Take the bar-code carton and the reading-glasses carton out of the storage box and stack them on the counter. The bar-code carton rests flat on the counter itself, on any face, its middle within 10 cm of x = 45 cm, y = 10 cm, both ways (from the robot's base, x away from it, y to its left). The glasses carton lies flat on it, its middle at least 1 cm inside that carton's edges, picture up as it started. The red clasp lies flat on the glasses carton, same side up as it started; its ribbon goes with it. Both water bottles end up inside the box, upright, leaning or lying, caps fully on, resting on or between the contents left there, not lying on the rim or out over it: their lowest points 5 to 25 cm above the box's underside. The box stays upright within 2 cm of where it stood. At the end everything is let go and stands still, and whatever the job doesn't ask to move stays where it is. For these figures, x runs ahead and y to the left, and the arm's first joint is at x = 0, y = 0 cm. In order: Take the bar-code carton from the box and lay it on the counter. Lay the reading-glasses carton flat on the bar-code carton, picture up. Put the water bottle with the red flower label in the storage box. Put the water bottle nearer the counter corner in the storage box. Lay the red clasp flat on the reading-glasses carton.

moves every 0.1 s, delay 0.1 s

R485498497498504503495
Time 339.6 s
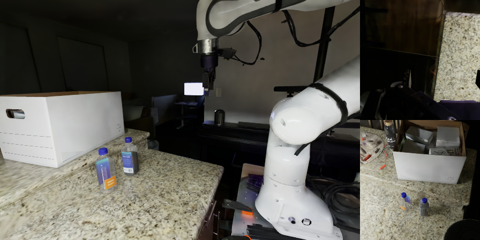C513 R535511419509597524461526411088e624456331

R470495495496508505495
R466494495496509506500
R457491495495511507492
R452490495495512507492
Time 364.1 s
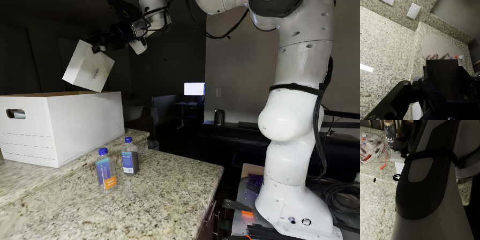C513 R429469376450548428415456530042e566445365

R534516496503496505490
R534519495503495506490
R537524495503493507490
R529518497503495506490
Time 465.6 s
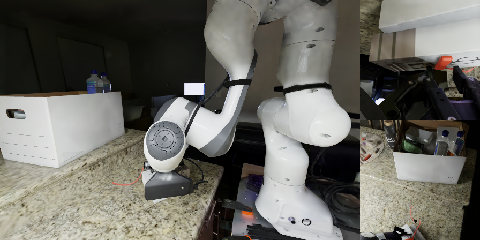C513 R485577379489562578401501486032e565444351

hold
hold
hold
hold
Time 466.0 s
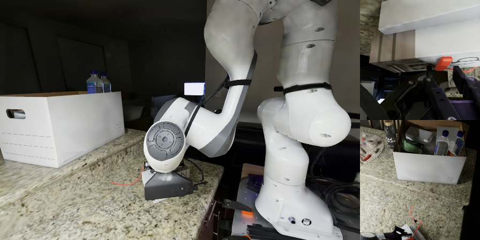C513 R485577378489562578401500486032e567444351

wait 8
R501486497
R502474494
R503456491501500500510
R504441490500500500510
R506429490500500500526
R508422491499499499518
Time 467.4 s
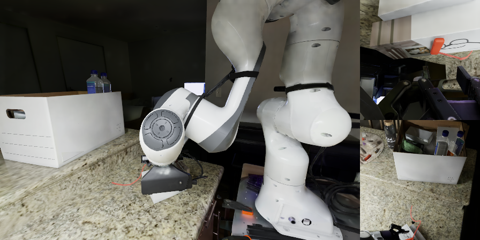C513 R484568376489561579401500486043e573443351

R509419491499499499535
R510419492499499499525
R510442494499500499516
R510466497499500498506
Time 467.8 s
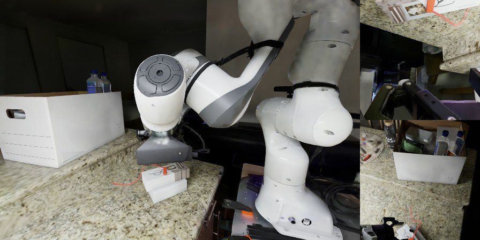C513 R484546373488560579401499486077e589442352

R509487499
R508498500499501497500
R507501500498501497500
R507501500498501497500
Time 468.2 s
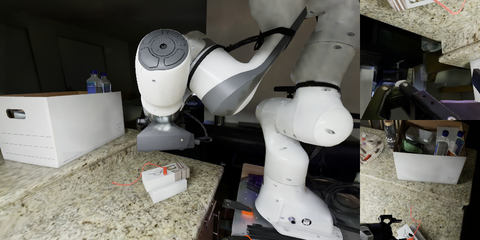C513 R484540373487560579401498485080e595442352

R507501500498501497500
R506500501499500497500
R506500501499500497500
R506500501499500497500
R506500501
R506500501
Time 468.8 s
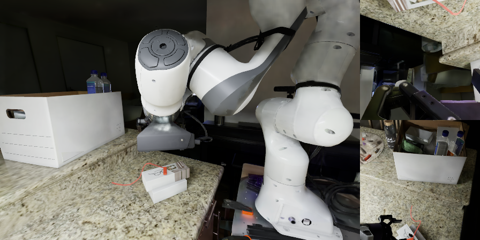C513 R485540373487560579401499485080e595442352

R506500501
R504499501
R503499501
R502498501
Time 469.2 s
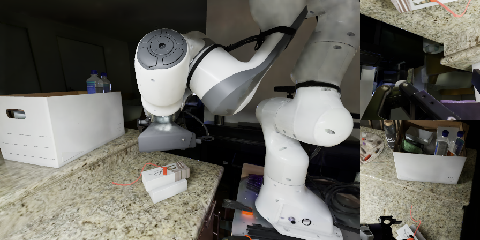C513 R486540372489561578401501485080e595442352

R502499501
R501499501
hold
hold
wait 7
